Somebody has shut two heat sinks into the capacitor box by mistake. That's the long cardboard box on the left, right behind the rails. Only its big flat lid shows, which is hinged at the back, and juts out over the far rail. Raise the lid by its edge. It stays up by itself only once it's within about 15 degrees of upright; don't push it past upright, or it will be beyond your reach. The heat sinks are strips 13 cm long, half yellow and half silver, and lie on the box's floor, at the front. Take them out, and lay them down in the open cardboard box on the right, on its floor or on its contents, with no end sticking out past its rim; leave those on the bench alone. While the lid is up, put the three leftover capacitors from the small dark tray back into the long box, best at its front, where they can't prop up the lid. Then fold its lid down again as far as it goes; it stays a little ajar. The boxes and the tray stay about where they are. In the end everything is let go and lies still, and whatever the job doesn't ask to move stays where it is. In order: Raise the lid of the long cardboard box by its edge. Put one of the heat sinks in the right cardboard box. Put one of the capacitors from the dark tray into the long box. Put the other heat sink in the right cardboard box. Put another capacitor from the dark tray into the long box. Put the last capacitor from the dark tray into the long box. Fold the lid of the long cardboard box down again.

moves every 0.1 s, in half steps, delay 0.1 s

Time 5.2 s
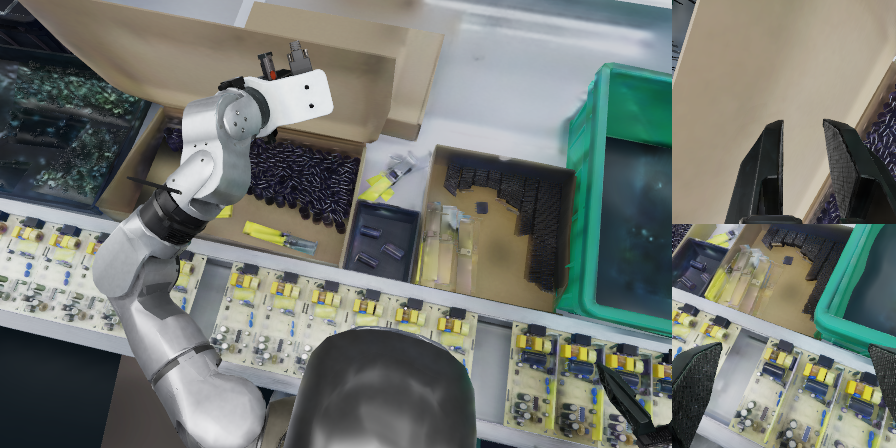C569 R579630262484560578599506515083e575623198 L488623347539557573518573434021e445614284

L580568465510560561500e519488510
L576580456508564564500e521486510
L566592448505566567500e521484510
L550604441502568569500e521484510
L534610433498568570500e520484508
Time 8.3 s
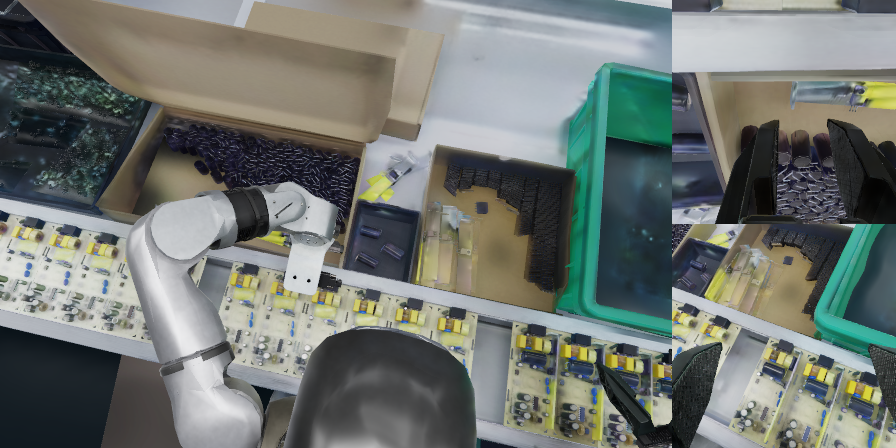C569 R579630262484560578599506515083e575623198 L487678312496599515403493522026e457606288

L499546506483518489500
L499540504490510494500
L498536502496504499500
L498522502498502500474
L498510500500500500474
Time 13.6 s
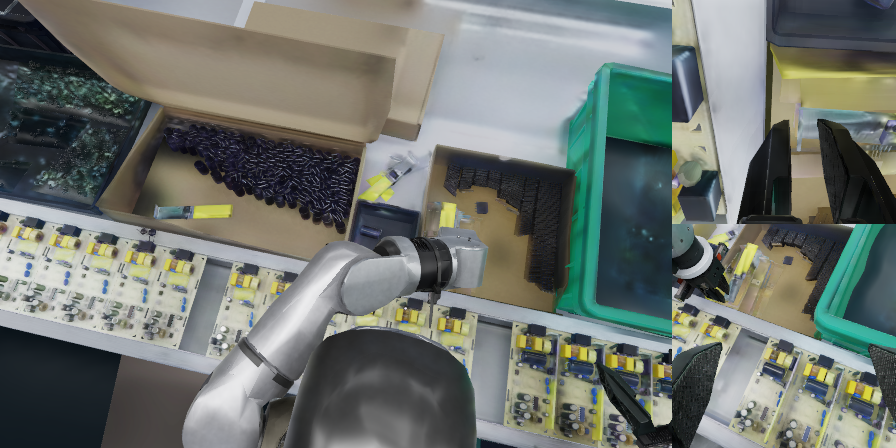C569 R579630262484560578599506515083e575623198 L539680299508599507516492598014e502610280

L495448503
L463444527500502502500
L434458544499502506500
L408484564502502508508
L401500570504504509508
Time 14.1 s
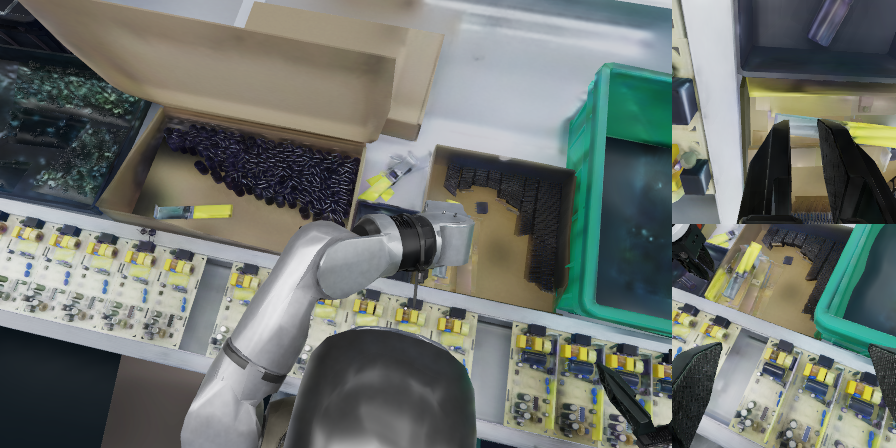C569 R579630262484560578599506515083e575623198 L531671306506599508515491598016e496604282

L403514567504504507515
L409522562506504507511e458492516
L433520548505506505511e477494507
L450516534503504503506
L474506520
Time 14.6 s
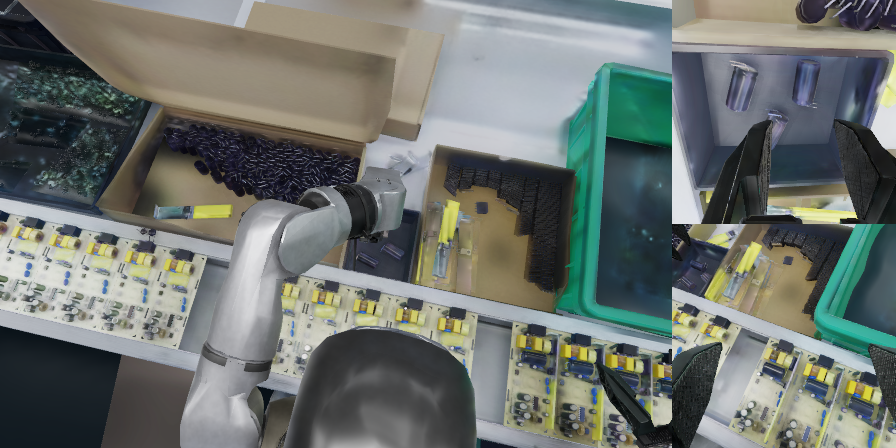C569 R579630262484560578599506515083e575623198 L512674319502599511517489598035e485601287

L488502509
hold
hold
hold
L507524503500506500500
L513546503500510500500
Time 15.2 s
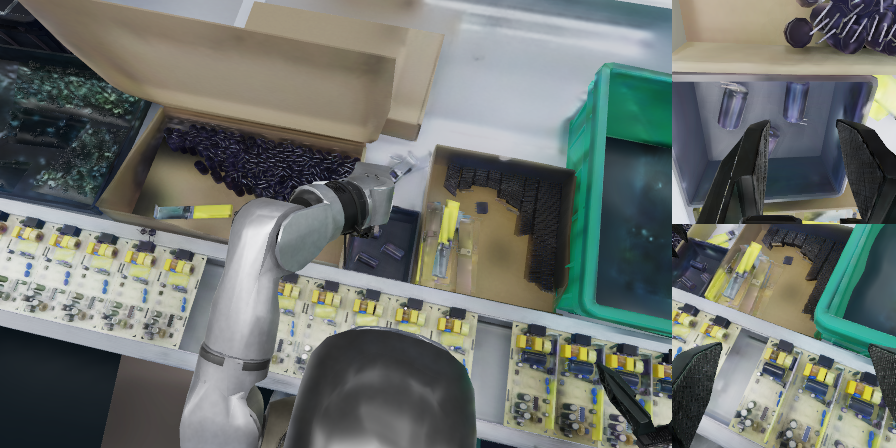C569 R579630262484560578599506515083e575623198 L510675321502599511518488598037e485602288

L520560506502512500500
L521558512504510499500
L515546511504506499500
L509534512
L504514509504500499463
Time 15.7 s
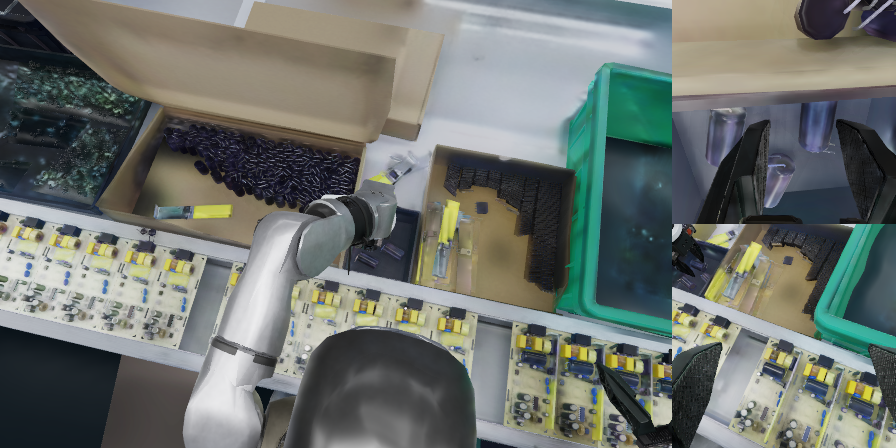C569 R579630262484560578599506515083e575623198 L513688320502600509525490596037e488612289

L502504508504500499463
L500504500500500500477
L500504500500500500484
L500504500500500500484
L500504500500500500484
L500478500
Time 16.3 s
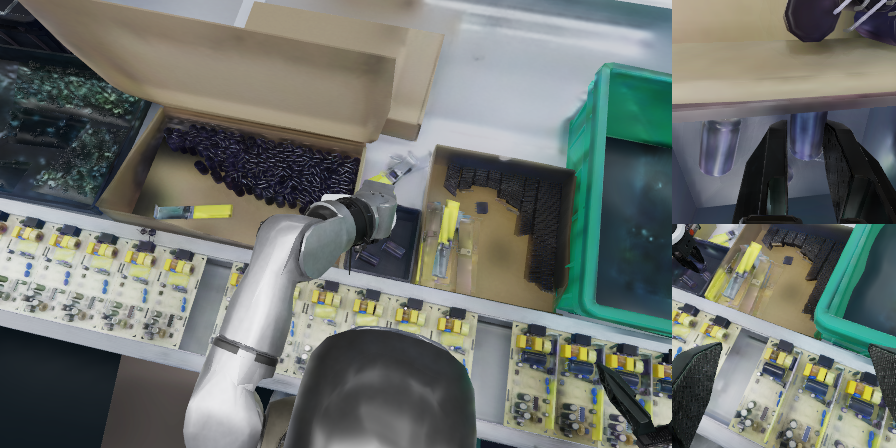C569 R579630262484560578599506515083e575623198 L513688321503599511524489596017e488612289

L500452500
L500422498
L501408496
L503422493
L502442491
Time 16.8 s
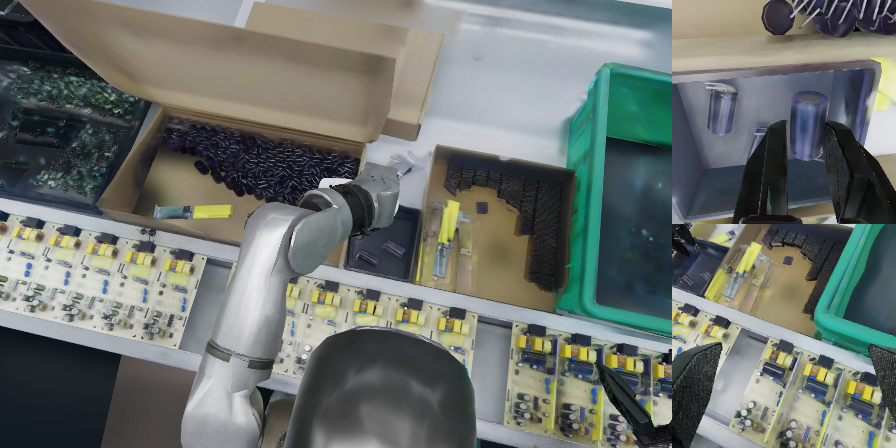C569 R579630262484560578599506515083e575623198 L513676323503599513526487596017e486604288

L503468493
L503482495
L503492497
L504492499
L504492499
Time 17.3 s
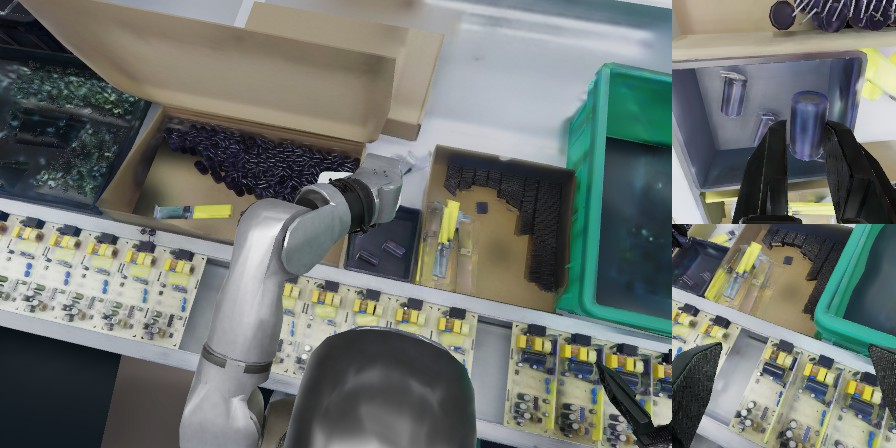C569 R579630262484560578599506515083e575623198 L512671322502599511526489596017e486600287

L504492501
L504494499
L502496500e507494494
L502496502
hold
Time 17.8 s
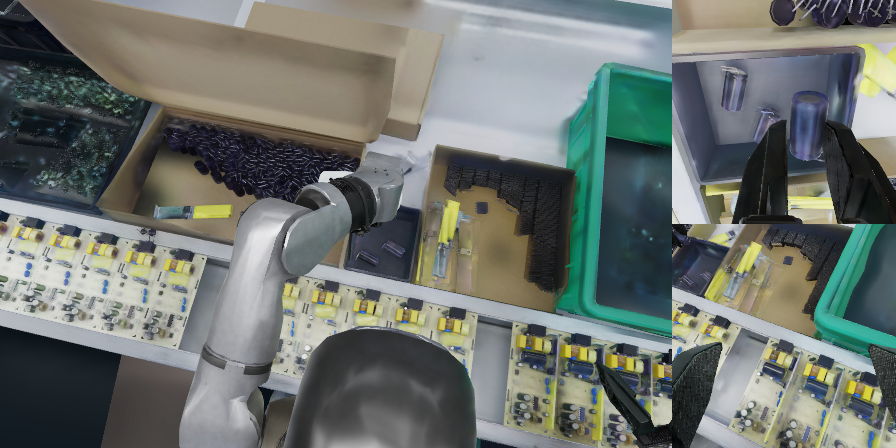C569 R579630262484560578599506515083e575623198 L513670321503599511525489596017e486600286

hold
hold
hold
hold
hold
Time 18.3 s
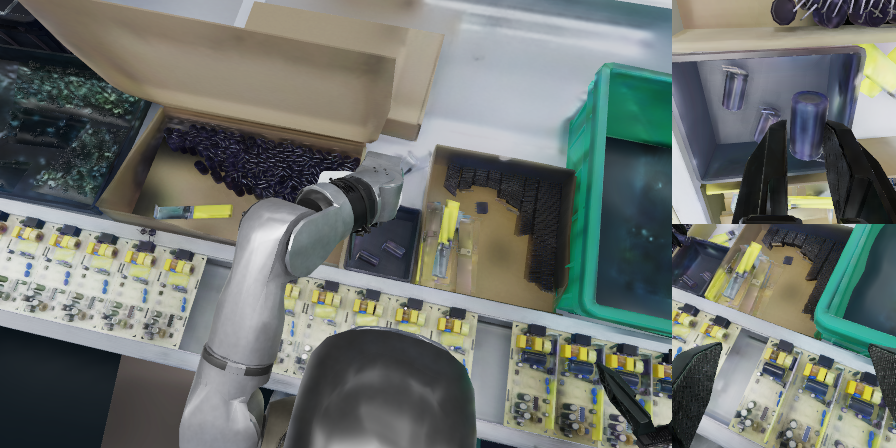C569 R579630262484560578599506515083e575623198 L513670322503599511525489596017e486599286

hold
hold
L488500494500472498490
L475498491501444496490
L459498483499414494490
L450496479498400492490
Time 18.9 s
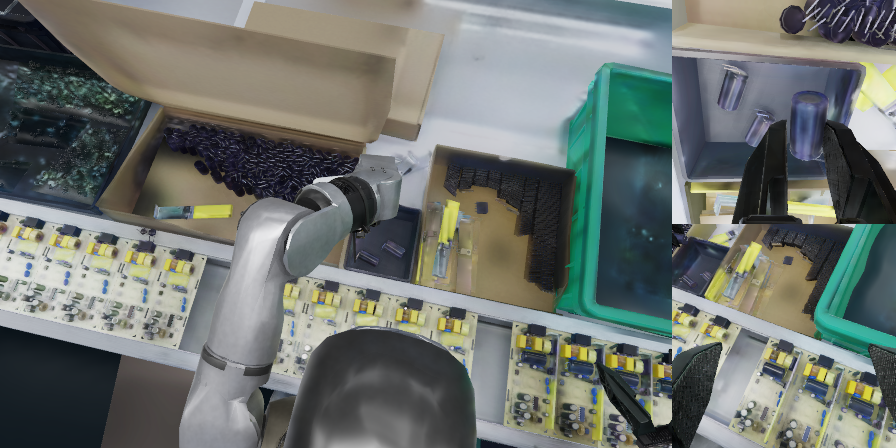C569 R579630262484560578599506515083e575623198 L510670322502599513505487599017e486599286

L445502476492392492490
L443508474486392491490
L445520476481394490490
L446526478479398488490e443530519
L450538477481402490490e442536517
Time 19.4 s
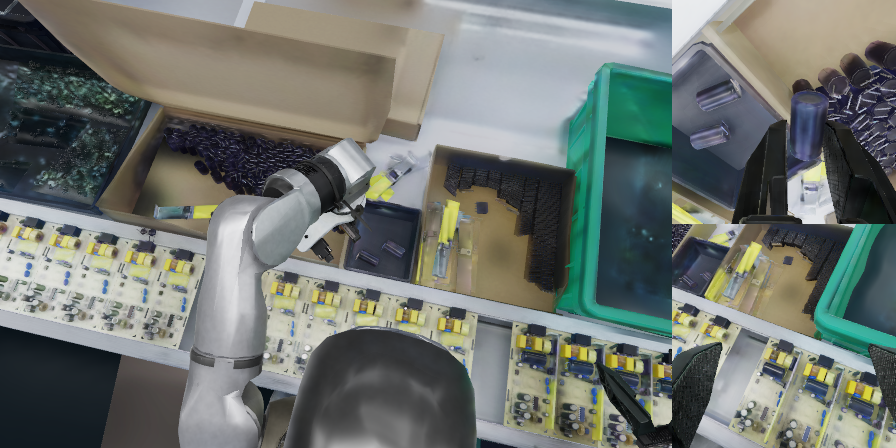C569 R579630262484560578599506515083e575623198 L497672319499600508431493572017e478601289

L458542477484404493490
L481552482488432494490
L491562486491458498490
L500558492498482498490
L506546499502494498490e493540506
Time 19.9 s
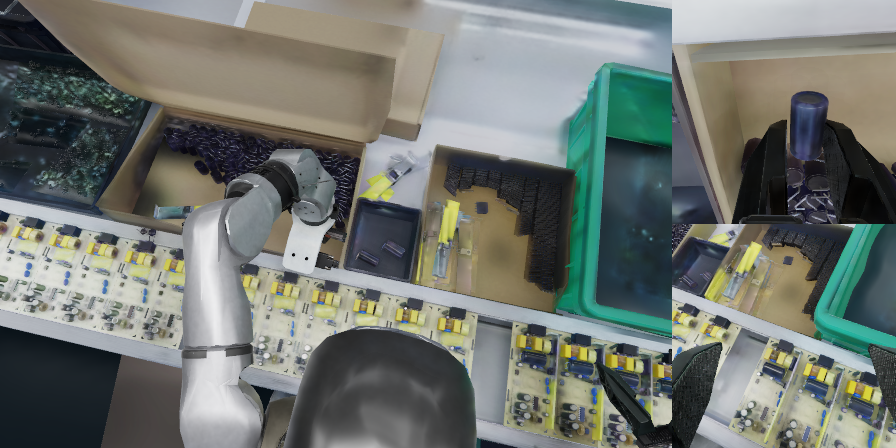C569 R579630262484560578599506515083e575623198 L488684316500600498404500527017e470609291

L506526501502498498514e490528502
L509508502501502496514
L509496502502502498511
L506498499
L505500497
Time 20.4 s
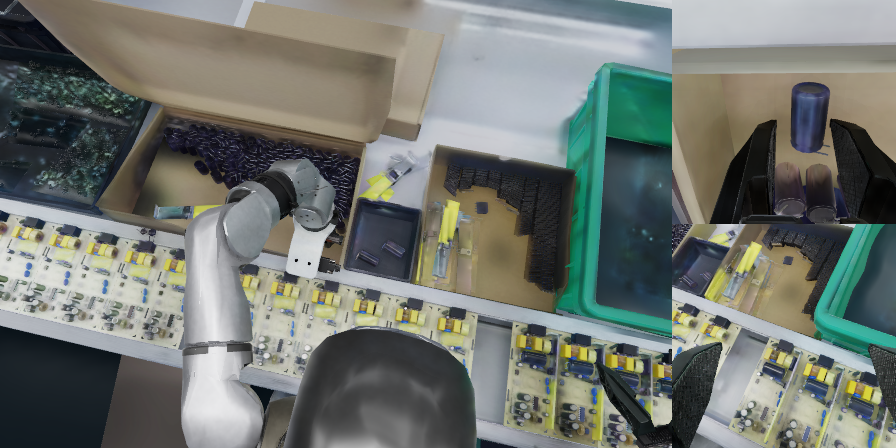C569 R579630262484560578599506515083e575623198 L488688316500600500403500524029e469613292

L507498496
L505500495
L503500495
L501500496
hold
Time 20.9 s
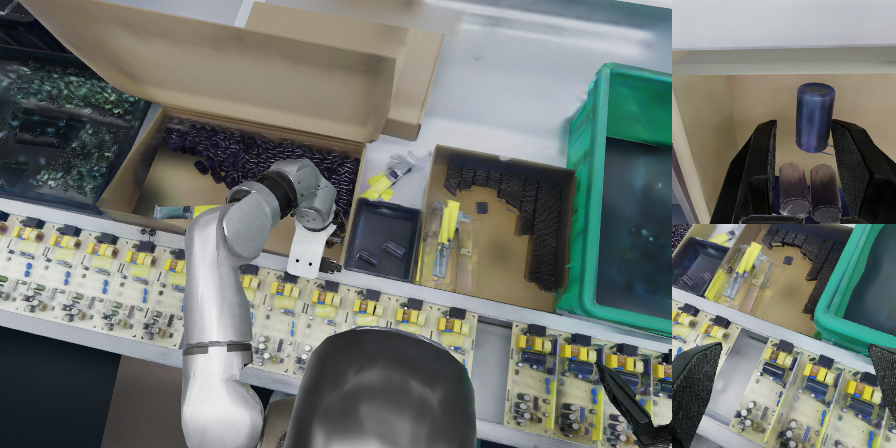C569 R579630262484560578599506515083e575623198 L488688316501600499403501525029e469613292

hold
hold
hold
L498468502500498500500
L497438503500494500500
L472430502495462497500
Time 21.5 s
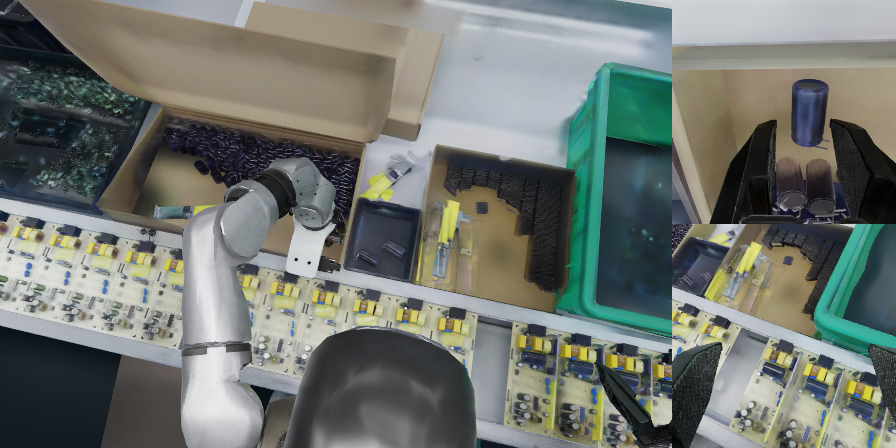C569 R579630262484560578599506515083e575623198 L488685317500600500403500524029e467612291

L447442502490432494500
L428460506488408491500
L428470510488400491500
L429478512487394489500
L428480516489390488500e434506472
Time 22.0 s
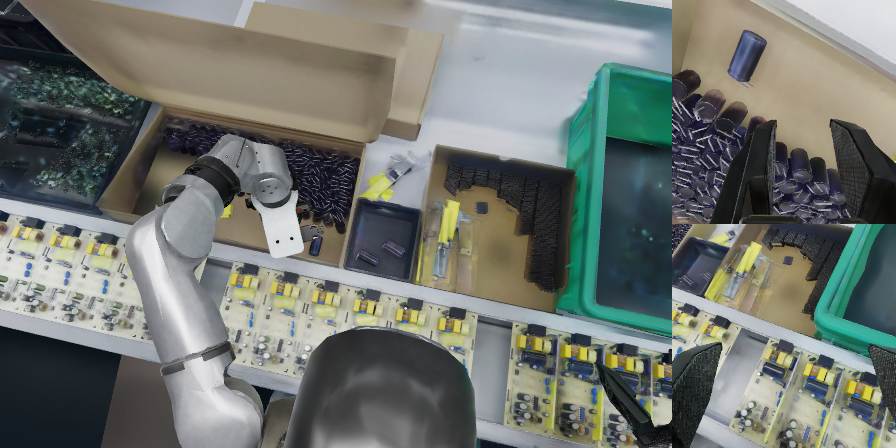C569 R579630262484560578599506515083e575623198 L474674318506600496405504468029e456605288

L426482519491388488500e438510469
L429484522493388487500
L434488523493388487500
L429494522493386485500
L423498524494384485500
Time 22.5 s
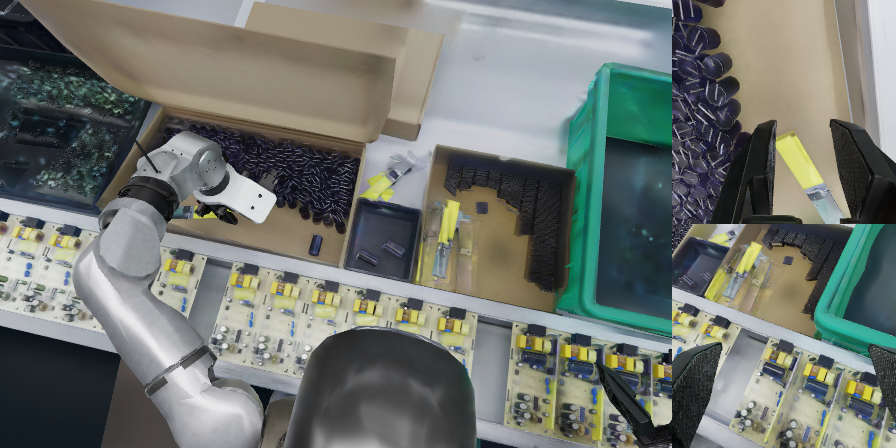C569 R579630262484560578599506515083e575623198 L456671322515599500461506408029e444606282

L419500523497384486500
L419502523499384488500
L417502521501384487500
L415502522506384488500
L413500522510384490500
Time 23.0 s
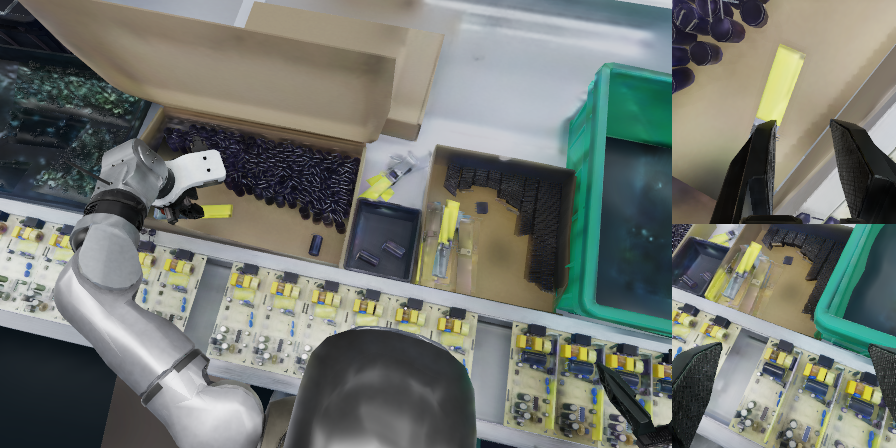C569 R579630262484560578599506515083e575623198 L440671325518597515545505411029e439608278

L414500520512388491500
L414502518515392493500
L417502515517398494500
L421500512519402496500
L439498510516422496500
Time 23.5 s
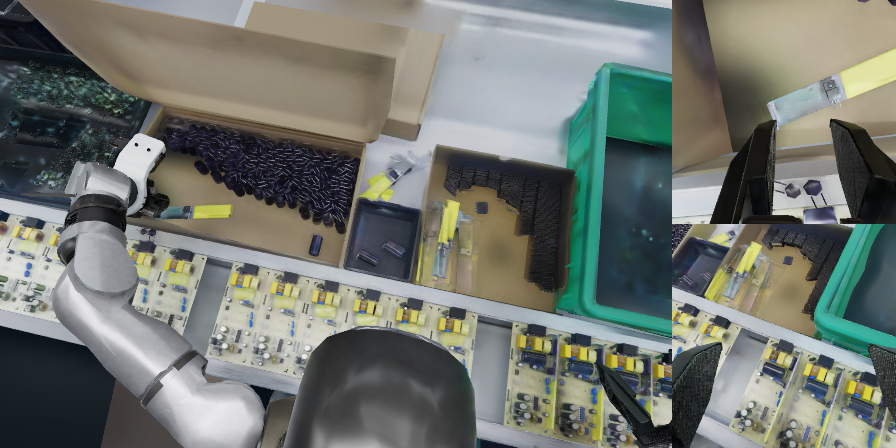C569 R579630262484560578599506515083e575623198 L423672330503594535595508471029e438610277

L452500507509438496500
L472500504504466499500
L484500502502484500500
L489500498500494502500
L491500498
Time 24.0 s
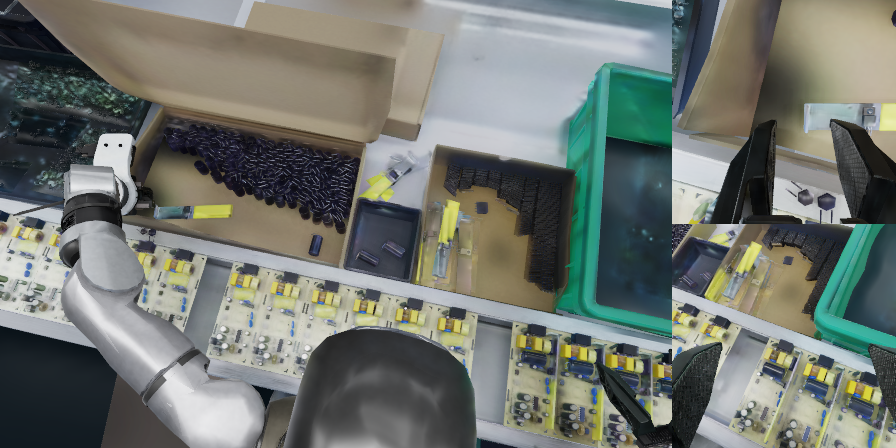C569 R579630262484560578599506515083e575623198 L417671332493592540600507503029e439612278

L493502495
L493502495
L495502497
L496502499
hold
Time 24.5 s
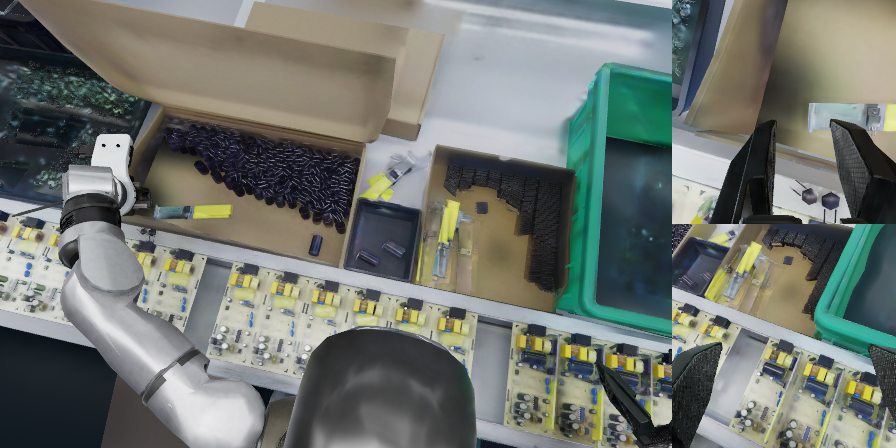C569 R579630262484560578599506515083e575623198 L416671331492592539600507504029e438612278

hold
hold
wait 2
L504524499501500496500
L508548498500502492500
L513560503504502489500
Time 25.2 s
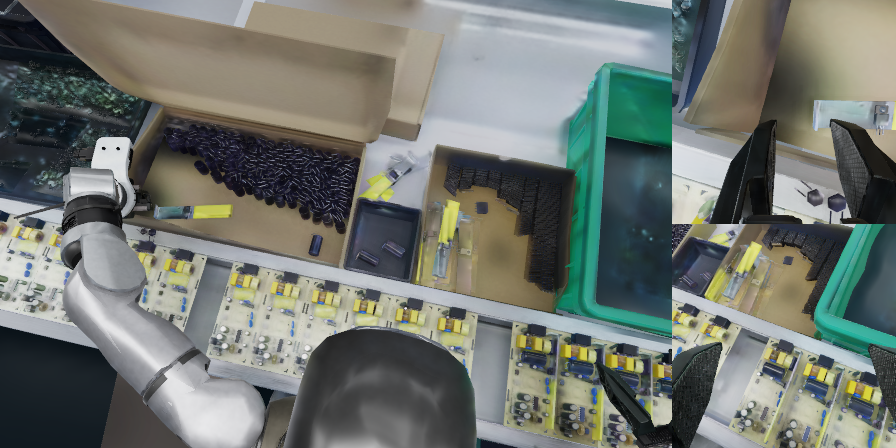C569 R579630262484560578599506515083e575623198 L415675330491592538600507505029e439614279

L515556511506502488500
L509542510506500490500
L502536502
L493516497502498500471
L492508494498498500471
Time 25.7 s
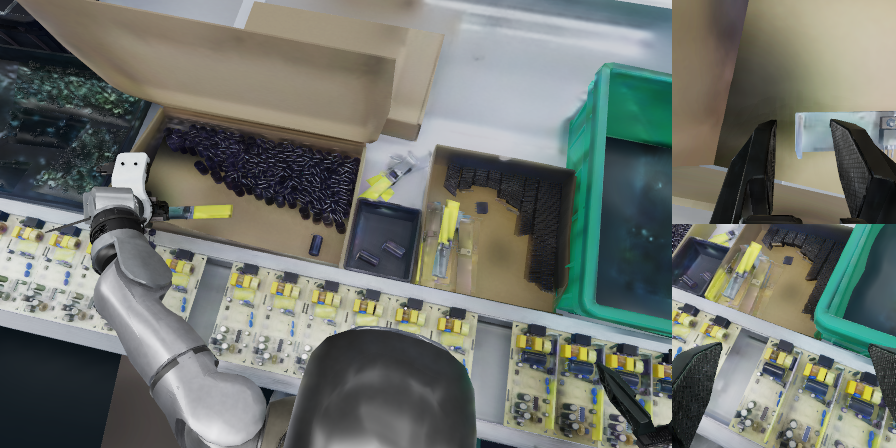C569 R579630262484560578599506515083e575623198 L418685332499591541600501502023e441623281

L494502493498498500484
L496504493
L499504494
L499504494
L499478494
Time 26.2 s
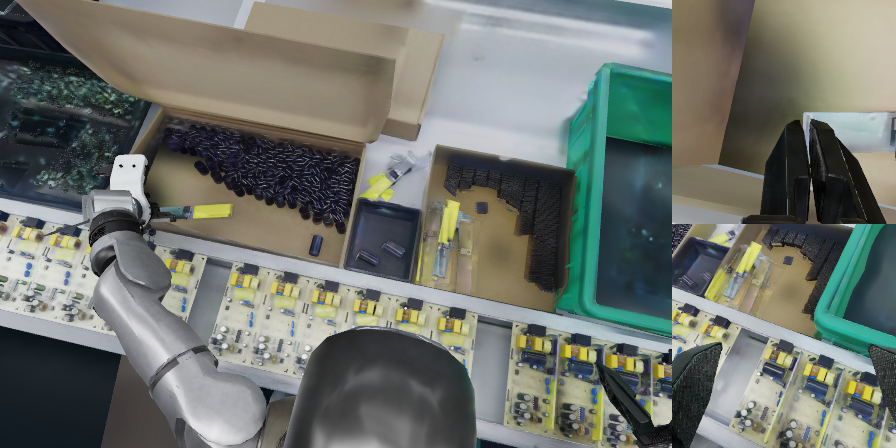C569 R579630262484560578599506515083e575623198 L418686332498591541600501503002e441623280

L499452494
L499424496
L499414496
L499430494e489466486
L498448492e494480491
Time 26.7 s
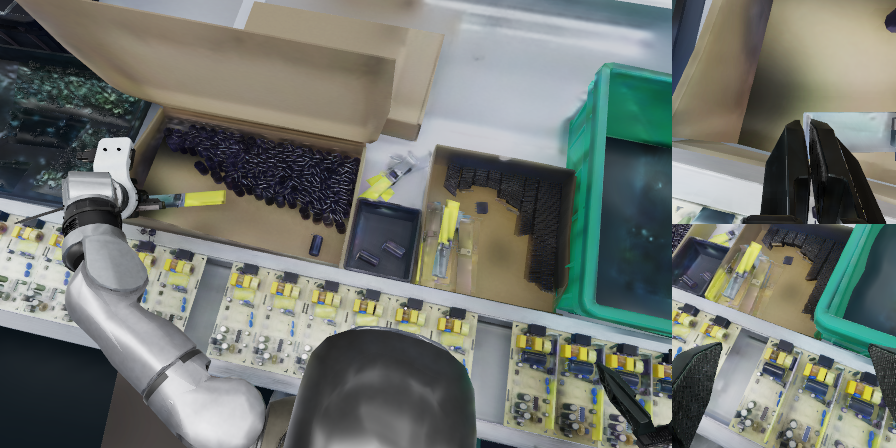C569 R579630262484560578599506515083e575623198 L417672331498591541600500504002e438614278

L502470502
L506480507
L506492507
L506492509
L504492509
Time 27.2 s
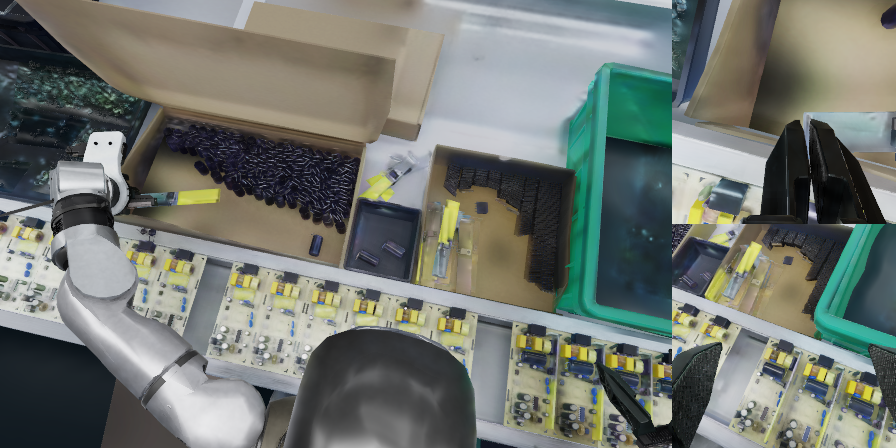C569 R579630262484560578599506515083e575623198 L417668330497592538600502504002e438612277

L504492509
L504494507
L503496505
L503498503
hold
